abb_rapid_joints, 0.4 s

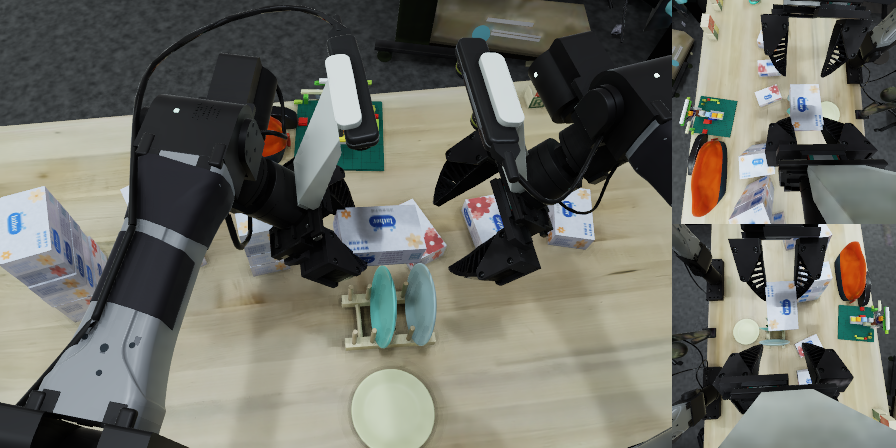R joints 11 97 97 -82 -39 -76, 300 -72 224, -1 64 -77, 100 0 -1, 84. L joints -17 97 99 -78 39 67, 301 35 230, -1 -66 -75, -100 -2 3, 54. Camera 19 90 768, 49 -5 -87, -11 -99 0
T_ROB_R: MoveAbsJ [10.5,96.6,97.1,-82.1,-39.2,-76.1], vmax, fine, tool0;
T_ROB_R: g_MoveTo 83.7;
T_ROB_L: MoveAbsJ [-17.0,97.3,99.0,-78.2,39.4,67.2], vmax, fine, tool0;
T_ROB_L: g_MoveTo 54.2;

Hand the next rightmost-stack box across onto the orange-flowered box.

T_ROB_R: MoveAbsJ [10.8,96.6,97.9,-82.4,-39.6,-76.2], vmax, fine, tool0;
T_ROB_R: g_MoveTo 84.2;
T_ROB_L: MoveAbsJ [-17.0,97.4,100.2,-78.6,40.4,67.6], vmax, fine, tool0;
T_ROB_L: g_MoveTo 41.6;
